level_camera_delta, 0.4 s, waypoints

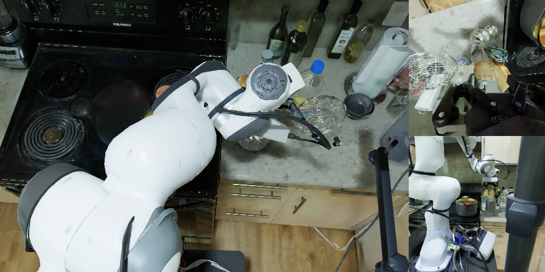R 169 846 536, 14 89 43, -96 0 30, 82. Camera 1098, 0 89 45, 100 0 0

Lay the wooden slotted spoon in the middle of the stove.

R520559535500502498501
